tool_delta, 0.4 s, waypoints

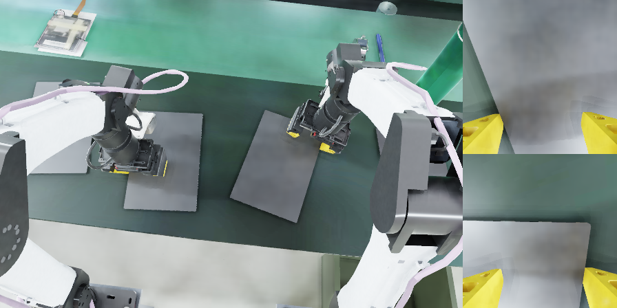R 206 692 358, -14 99 7, 92 15 -37, 60. L -154 692 279, 16 99 -4, 98 -16 -12, 60. Camera 709, 4 91 42, 100 -5 0

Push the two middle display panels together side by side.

R503453503502496476499 L532538500499502498501
